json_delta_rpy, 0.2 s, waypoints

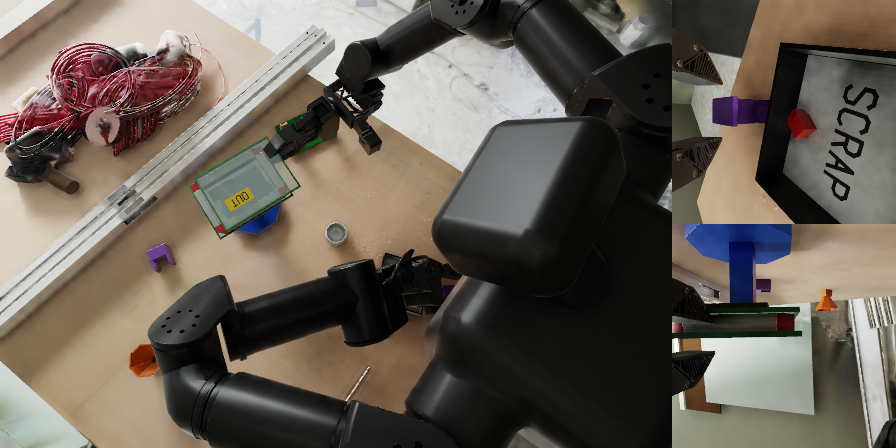R 483 -38 139, 25 97 1, 0 -1 100, 25. L 2 -64 56, -55 -45 -71, 63 -78 1, 48. Camera 137 185 964, 17 -22 -96, -79 -62 0

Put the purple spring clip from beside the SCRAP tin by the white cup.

{"right": {"position": {"x": -6.3, "y": -16.6, "z": -4.3}, "rotation": {"roll": -0.4, "pitch": 0.5, "yaw": -0.9}, "grip": 0.25}, "left": {"position": {"x": -12.8, "y": -10.3, "z": -13.7}, "rotation": {"roll": 0.1, "pitch": -0.1, "yaw": -0.1}, "grip": 0.49}}
